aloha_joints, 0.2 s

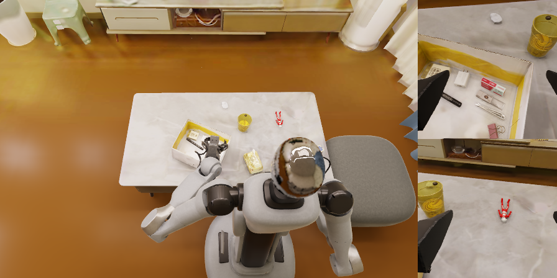R joints -102 74 33 129 11 -14 -2, 412 -219 242, 95 14 -29, 15 -99 3, 98. L joints 81 -39 -16 -136 -58 32 -40, 423 216 239, 81 -12 -57, -13 -99 1, 98. Camera -263 254 1584, 45 0 -89, 0 -100 0
[1.419, -0.682, -0.278, -2.381, -1.011, 0.556, -0.696, 1.00, -1.777, 1.288, 0.584, 2.245, 0.197, -0.237, -0.035, 1.00]

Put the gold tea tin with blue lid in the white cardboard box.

[1.419, -0.682, -0.278, -2.381, -1.011, 0.556, -0.696, 1.00, -1.783, 1.267, 0.615, 2.229, 0.226, -0.225, -0.068, 1.00]
